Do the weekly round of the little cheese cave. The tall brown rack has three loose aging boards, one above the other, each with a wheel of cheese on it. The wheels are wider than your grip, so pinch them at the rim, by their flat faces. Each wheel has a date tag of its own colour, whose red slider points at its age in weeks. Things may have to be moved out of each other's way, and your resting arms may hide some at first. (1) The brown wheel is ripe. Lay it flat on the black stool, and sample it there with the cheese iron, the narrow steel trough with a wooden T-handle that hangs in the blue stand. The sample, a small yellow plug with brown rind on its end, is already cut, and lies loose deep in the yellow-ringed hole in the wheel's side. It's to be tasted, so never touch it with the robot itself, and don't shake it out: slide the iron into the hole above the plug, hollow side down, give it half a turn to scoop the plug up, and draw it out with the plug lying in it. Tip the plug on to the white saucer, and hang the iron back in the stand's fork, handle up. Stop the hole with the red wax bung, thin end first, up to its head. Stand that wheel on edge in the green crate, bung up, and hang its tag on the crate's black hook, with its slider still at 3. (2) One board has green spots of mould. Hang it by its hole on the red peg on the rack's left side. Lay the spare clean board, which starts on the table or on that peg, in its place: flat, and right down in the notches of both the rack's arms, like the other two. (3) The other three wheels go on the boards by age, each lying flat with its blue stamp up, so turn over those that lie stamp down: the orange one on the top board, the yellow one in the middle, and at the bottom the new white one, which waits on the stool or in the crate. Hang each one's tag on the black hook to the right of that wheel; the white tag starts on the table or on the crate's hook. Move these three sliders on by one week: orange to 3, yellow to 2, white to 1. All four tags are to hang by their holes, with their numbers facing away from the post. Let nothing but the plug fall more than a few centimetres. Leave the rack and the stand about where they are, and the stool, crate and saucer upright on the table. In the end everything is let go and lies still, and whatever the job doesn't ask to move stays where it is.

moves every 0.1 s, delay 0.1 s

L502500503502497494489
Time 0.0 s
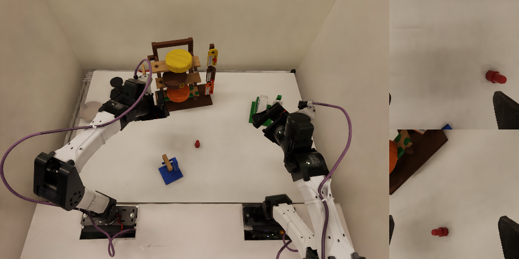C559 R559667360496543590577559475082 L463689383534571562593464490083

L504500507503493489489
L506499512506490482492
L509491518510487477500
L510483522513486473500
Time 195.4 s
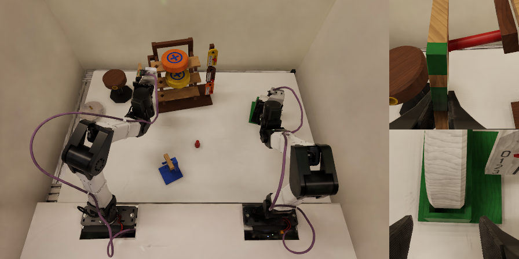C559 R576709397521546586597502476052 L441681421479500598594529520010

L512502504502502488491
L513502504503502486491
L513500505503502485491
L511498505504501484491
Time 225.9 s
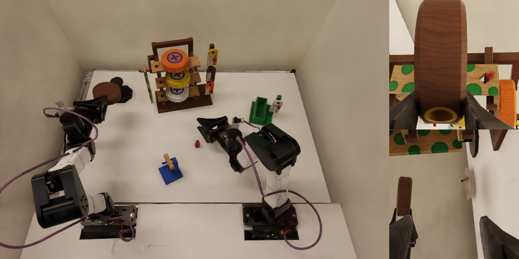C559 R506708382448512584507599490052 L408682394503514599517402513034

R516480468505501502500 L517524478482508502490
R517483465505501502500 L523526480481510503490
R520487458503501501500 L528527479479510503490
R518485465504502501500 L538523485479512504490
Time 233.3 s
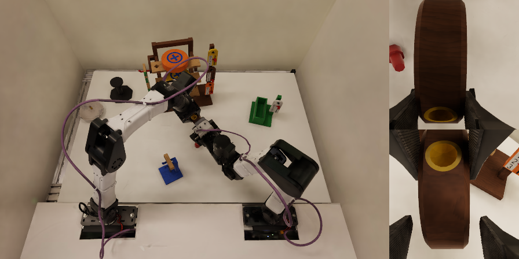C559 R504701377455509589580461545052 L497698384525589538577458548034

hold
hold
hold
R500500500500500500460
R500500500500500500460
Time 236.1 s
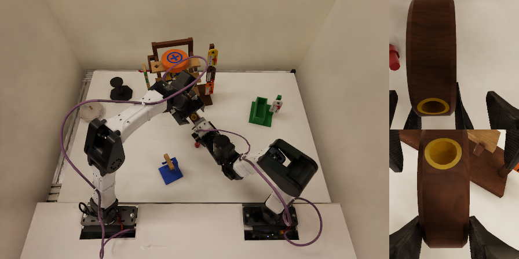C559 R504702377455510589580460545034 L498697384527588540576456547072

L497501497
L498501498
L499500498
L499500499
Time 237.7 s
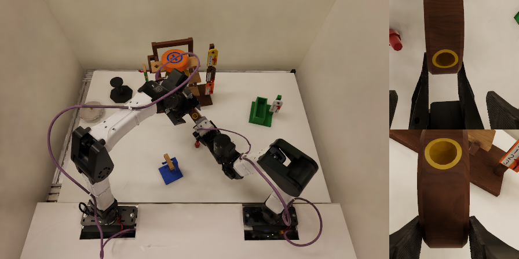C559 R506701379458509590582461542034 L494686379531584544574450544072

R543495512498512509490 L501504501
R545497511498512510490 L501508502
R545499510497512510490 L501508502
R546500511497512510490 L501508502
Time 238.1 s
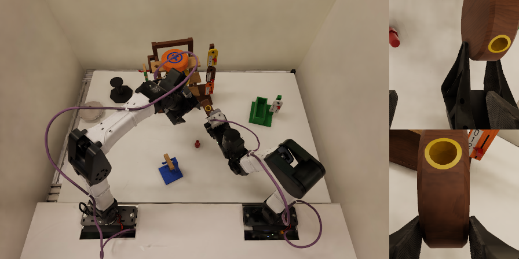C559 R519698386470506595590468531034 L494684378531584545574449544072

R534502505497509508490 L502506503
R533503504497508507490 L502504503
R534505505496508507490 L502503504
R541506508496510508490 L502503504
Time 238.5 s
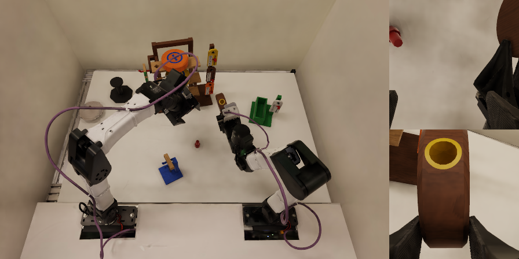C559 R532695391483504598596477518034 L494685378531584545574449544072

R534508505495508507490 L502503503
R531509504495508507490 L501504503
R530508505494507507490 L501504502
R537506509494509508490 L500503501
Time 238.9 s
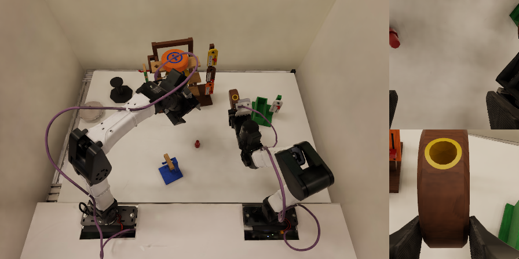C559 R543694394494503600598484507034 L494685378531584545574449544072

R531505507495508507490 L500502501
R529501509496507508490
R527499511497507509490
R533497514497509510490
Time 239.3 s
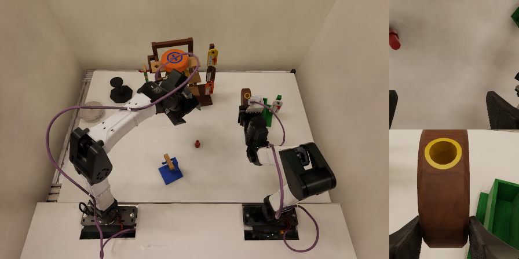C559 R555695397506507600599490495034 L494686379531584545574449544072

R528498511498507508490
R528500511497507508490
R526503511496507508490
R527503513495507508490
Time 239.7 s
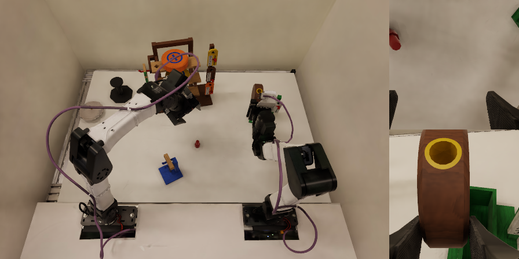C559 R567693401517506598599498483034 L494686379531584545574449544072

R522505510496506507490
R517515508494504506490
R511523505492502505490
R511526506491502504490
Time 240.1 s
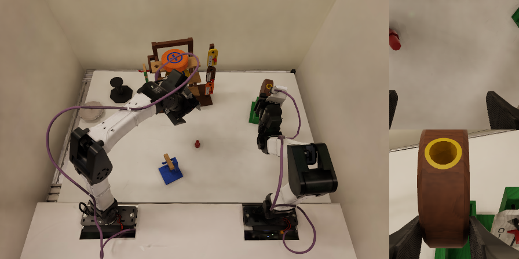C559 R575690404525507597597504475034 L494686379531584545574449544072

R508522504492501504490
R503520503493500503490
R498519501493499502490
R496520501493498501490
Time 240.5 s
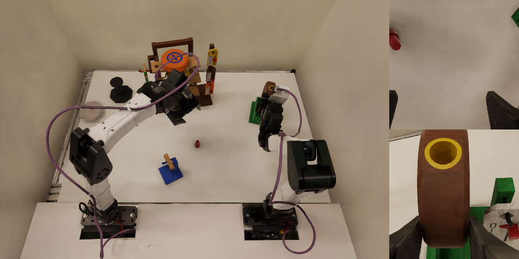C559 R578694405528512595596505472034 L494686379531584545574449544072

R496521501493498501490
R497522500494498501490
R497520500494498501490
R497517500495498501490
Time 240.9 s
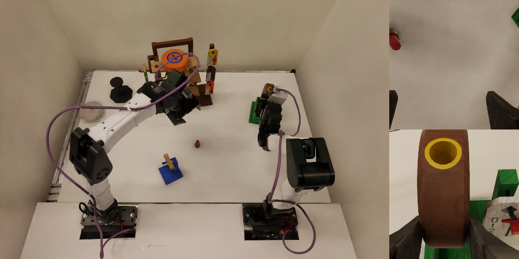C559 R578697405528515595596505471034 L494686379531584545574449544072

R496513500496498501490
R496511500496498501490
R496510500497498501490
R497510500497498501490
R497510499497498501490
R497509499497498501490
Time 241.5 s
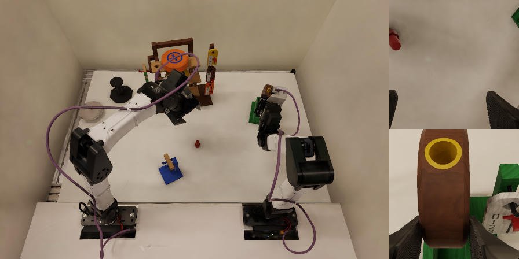C559 R578699405527517595596504472034 L494686379531584545574449544072

R497507499498498501490
R498504499
R499503499
R500502499
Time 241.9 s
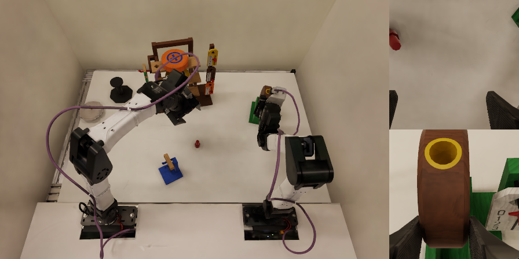C559 R577701406526518595596505473034 L494686379531584545574449544072

R501502499
R501502499
R501502499
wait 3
R501504499499501500490
R501507499498501500490
R501509499497501500490
R501510499497501499490
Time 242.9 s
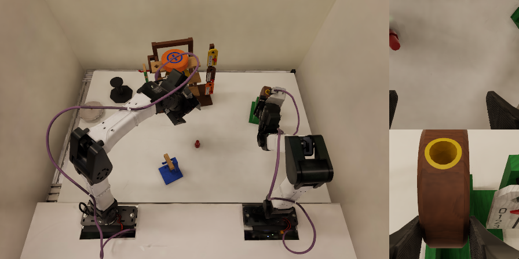C559 R577702406525519595596505473034 L494686379531584545574449544072

R501511499497501499490
R501508499
R501508499498501499490
R501507499498501499490
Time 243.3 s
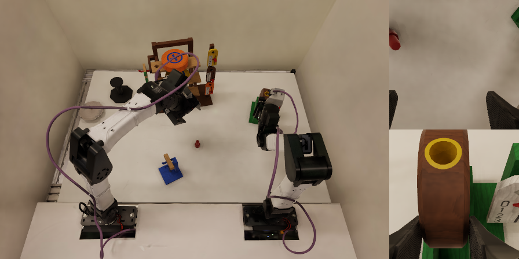C559 R577705406525522594596504473034 L494686379531584545574449544072

R501509499497501499490
R501510499497501499490
R501510499497500499490
R501512499496500499490
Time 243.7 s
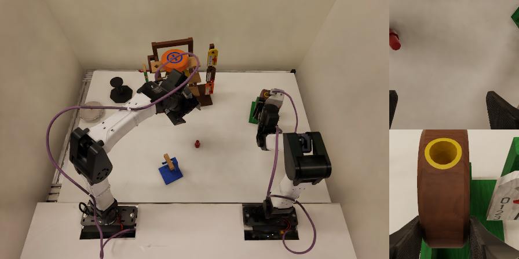C559 R578706406526523594596503473034 L494686379531584545574449544072

R500514500496500499490
R500512500496500499490
R500510500
R500509501497500499490
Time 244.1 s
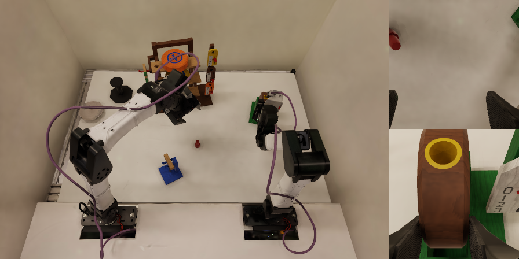C559 R578711405526527593596502473034 L494686379531584545574449544072

R500508501
R499507502
R500506502498500499490
R500505502
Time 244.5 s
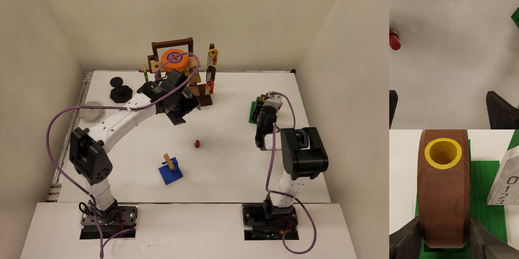C559 R578714405526530592596501472034 L494686379531584545574449544072

R499504503499500499490
R499502503
R499501503
R499501503
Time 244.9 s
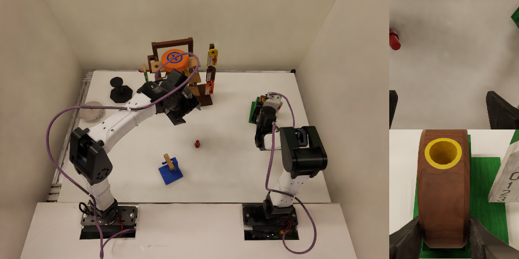C559 R578716405526531592596501472034 L494686379531584545574449544072

R500501502
R500501502
R500501502
R500501502
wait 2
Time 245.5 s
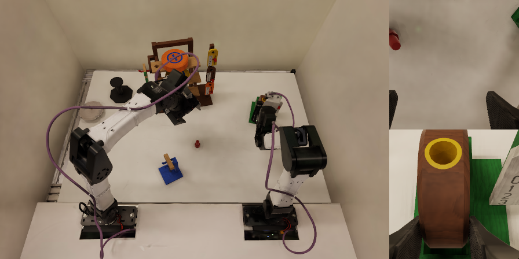C559 R578716406526530592596501472034 L494686379531584545574449544072

hold
hold
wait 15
R500501499499500500517
R500501499499500500517
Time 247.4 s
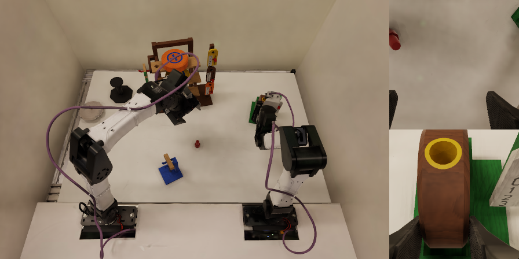C559 R578716406526531592596500473034 L494686379531584545574449544072

R500501499499500500517
hold
hold
R499498501
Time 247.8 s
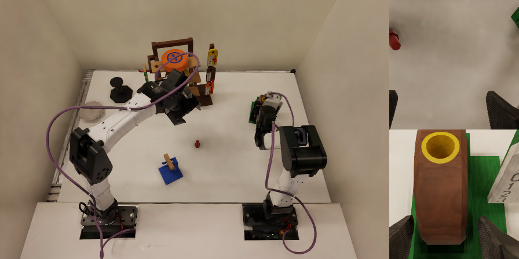C559 R578716405527532591596499472050 L494686379531584545574449544072

R499498501
R498497498
R498496495
R498496494
R499496494
R500500494
R500504494
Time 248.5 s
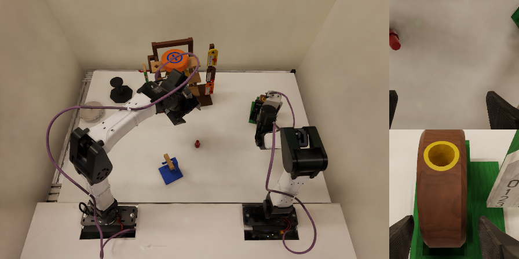C559 R578714406527530592596500472050 L494686379531584545574449544072

R500506493
R500506494
R500506494
R500504495
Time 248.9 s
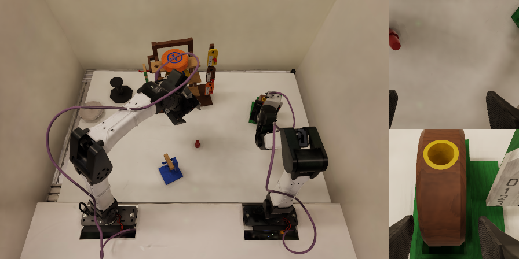C559 R578715405527531591596500472050 L494686379531584545574449544072

R499502497
hold
hold
hold
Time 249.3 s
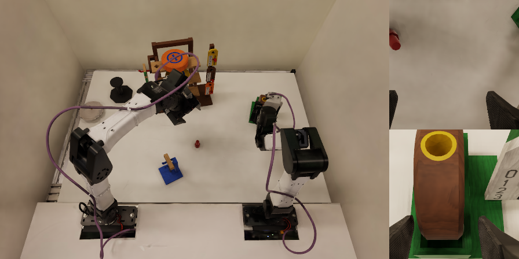C559 R578715404527531591596500472050 L494686379531584545574449544072

hold
R498499494501499501500 L503507496500499503474
R497498489 L506513493500498506474
R495495484 L511525487500495512482
R493489485503498501500 L513536483499493516500
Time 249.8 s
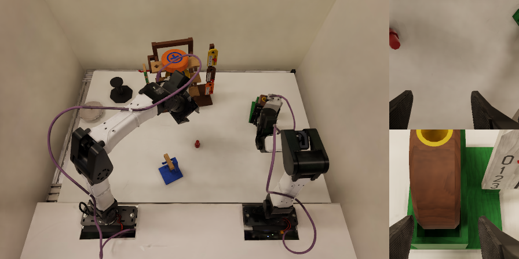C559 R578716401527533591596499472050 L496687377529584545575451544047

R493490490503498501500 L507532487499492515500
R495493490502498501500 L504533488500491516500
R495496489 L503530489502490517500
R495498489 L502524493503490516500
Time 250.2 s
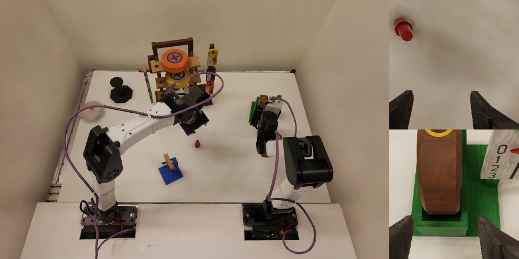C559 R577713397525530592596500473050 L502698371515588545580463546046

R495498494 L505529489502490518500
R497499499 L503530487502490518500
R498503500 L500528488502490517500
R498503500 L493527493501490516500
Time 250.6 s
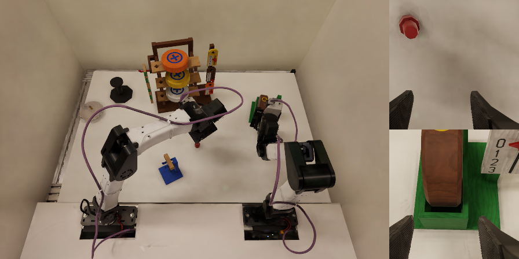C559 R576712395524529592597500474050 L507707366500589546582474550046

R498503500 L489522498501491514500
R498503500 L487518502501492512500
R499503500 L486515502501493511500
R499503500 L487509501501495509500
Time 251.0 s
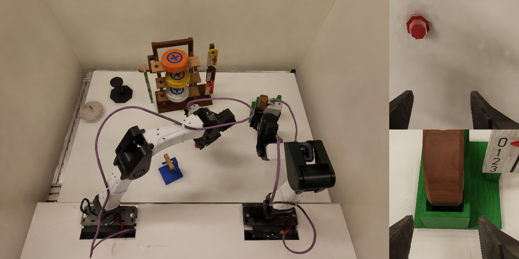C559 R575712395524529592597501475050 L508714365488588546581482556046

R500503500 L488507501500497507500
R500502500 L487506502500497506500
R500502500 L487507503500498506500
R500502500 L488509503500498507500
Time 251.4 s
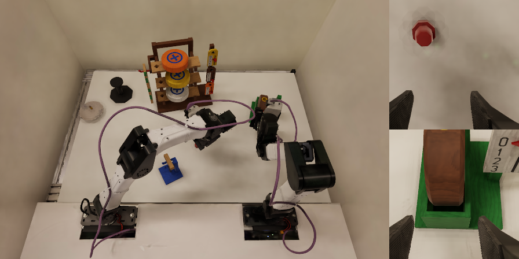C559 R575712395524530592597501475050 L507716365484588546580484558046

R500502500 L487510504500498507500
R500502500 L487508504500498506500
L487504503500498505500
L487501503500498505500
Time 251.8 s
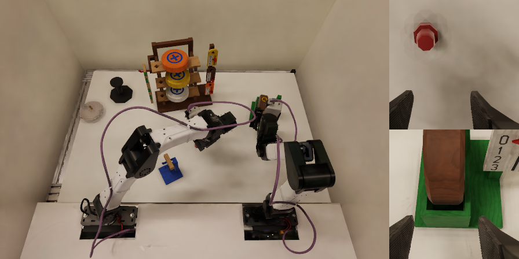C559 R575712395524530592597501475050 L507719365482588545580487558046

L487501504500498505500
L487501504500498505500
L488501504501498505500
L488501503500498504500
L492501502501498503500
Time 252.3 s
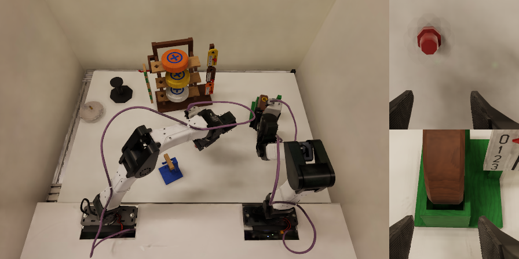C559 R575712395524530592597501475050 L506719366480587545580488559046

L495500501
L498501500
hold
hold
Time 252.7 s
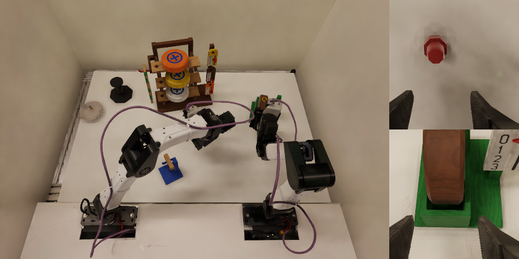C559 R575712395524530592597501475050 L504719367478586545580489560046

hold
L497509502498499501500
L493515505497498503500
L493516505497498503500
L493516506497498503500
L495511506
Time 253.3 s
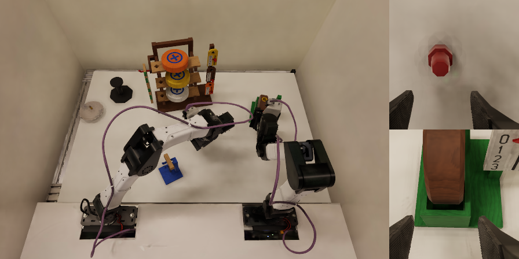C559 R575712395524530592597501475050 L502723368474586543579493561046

L497508506499499501500
L498507506499499500500
L498508506499499501500
L499507506
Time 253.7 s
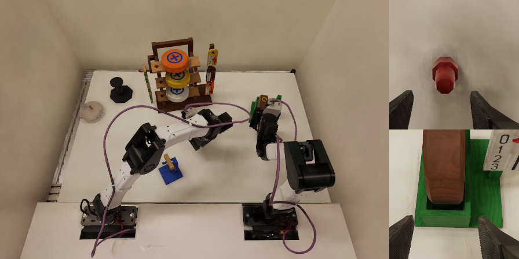C559 R575712395524530592597501475050 L500726369471586541578496563046

L500506506499499500500
L500504506
L501502506
L501500504
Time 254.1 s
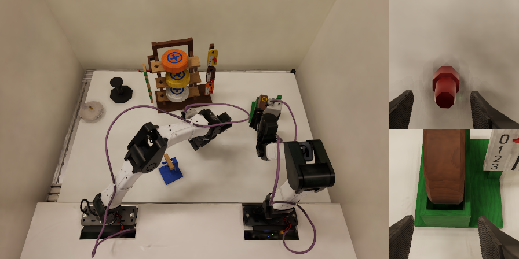C559 R575712395524530592597501475050 L499729370469586540577498564046

L502499503
L503498502
L503498502
L503498502
L503498502
L503498502
L503499502
L503499501
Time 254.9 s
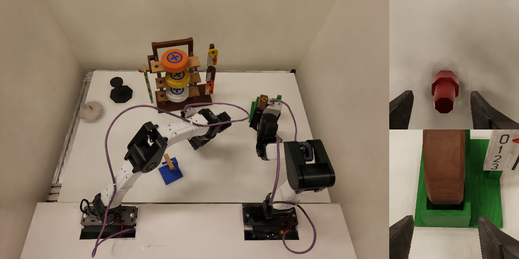C559 R575712395524530592597501475050 L499729371469586540577498564046

L502500500
hold
hold
hold
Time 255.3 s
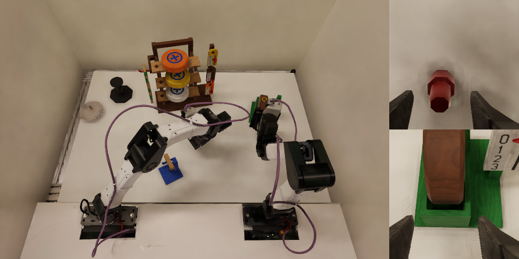C559 R575712395524530592597501475050 L499729371470586540577497564046

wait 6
L500500499499500500460
L499500499499500500460
L499500499500500500467
L499500499500500501486
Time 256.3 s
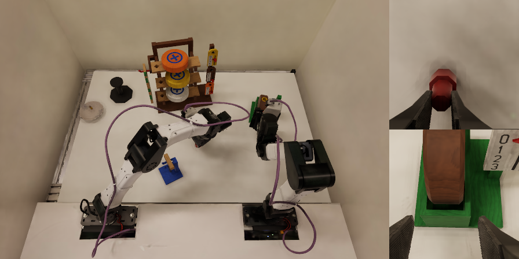C559 R575712395524530592597501475050 L500729371470587540577497564015

L499500499500500501486
L499500499500499501486
L499496499500499500490
L499492499501500499490
L499488499
L499485499502499498490
L499485499
L498485499
L498485499
L499485499
L499485499
L499485499
L498486499
L498490499
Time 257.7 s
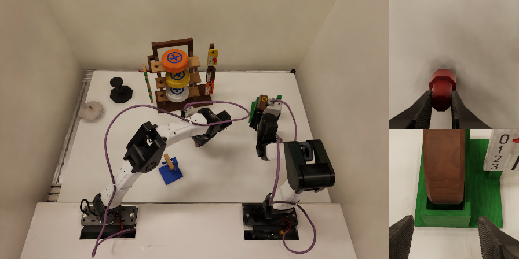C559 R575712395524530592597501475050 L500727371471587541577495564015

L498497498
L498504498
L498506498
L499505499
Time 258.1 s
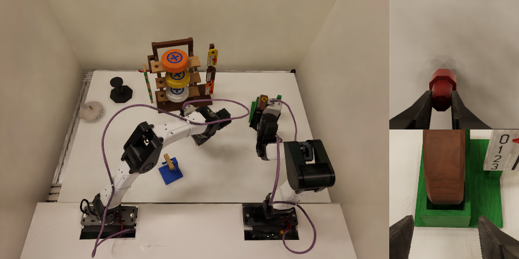C559 R575712395524530592597501475050 L500724371472587542576494564015

L500504500
L500504500
L500504500
L500504500
L500504500
L500504500
L500504500
L500504500
L500503500
L500503500
L500503500
L500503500
hold
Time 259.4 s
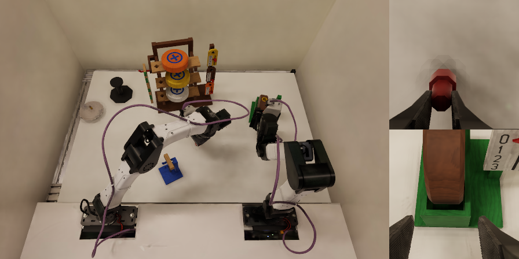C559 R575712395524530592597501475050 L499725371472587541576494564015

hold
hold
hold
R495495495502497503494 L501491500501501497490
R491491489503495507494 L501482500501501495490
